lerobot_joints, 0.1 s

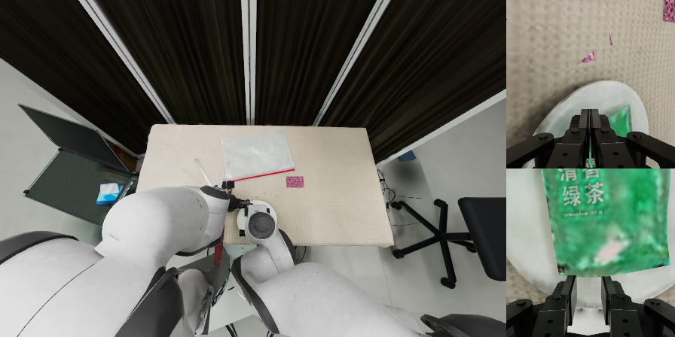R joints 2 -3 51 -168 23 164 -17, 214 -2 49, -5 3 -100, 4 -100 -3, 20. L joints -34 10 13 -156 -100 140 25, 333 27 41, 5 -68 -73, 2 -73 68, 1. Camera 197 10 866, 36 1 -93, 3 -100 0
{"right_j1.pos": 1.9, "right_j2.pos": -3.3, "right_j3.pos": 50.7, "right_j4.pos": -167.8, "right_j5.pos": 22.5, "right_j6.pos": 164.4, "right_j7.pos": -16.7, "right_grip.pos": 24, "left_j1.pos": -34.3, "left_j2.pos": 9.9, "left_j3.pos": 12.7, "left_j4.pos": -155.5, "left_j5.pos": -100.0, "left_j6.pos": 139.8, "left_j7.pos": 25.0, "left_grip.pos": 2}

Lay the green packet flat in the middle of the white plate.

{"right_j1.pos": 0.8, "right_j2.pos": -0.9, "right_j3.pos": 51.5, "right_j4.pos": -168.3, "right_j5.pos": 18.2, "right_j6.pos": 168.8, "right_j7.pos": -11.7, "right_grip.pos": 24, "left_j1.pos": -34.7, "left_j2.pos": 11.1, "left_j3.pos": 12.3, "left_j4.pos": -153.8, "left_j5.pos": -99.3, "left_j6.pos": 139.6, "left_j7.pos": 24.8, "left_grip.pos": 0}
